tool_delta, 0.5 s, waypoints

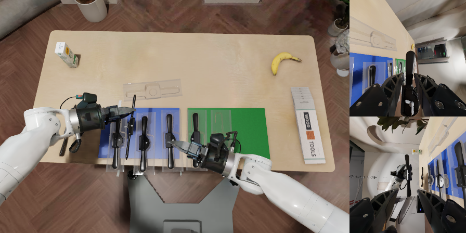R -9 679 112, -93 2 35, 2 100 1, 43. L -152 679 222, 89 35 29, 38 -92 -7, 24. Camera 854, -1 96 29, 100 1 0

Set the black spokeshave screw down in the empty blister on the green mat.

R499501504503499502499 L484522552474504486476
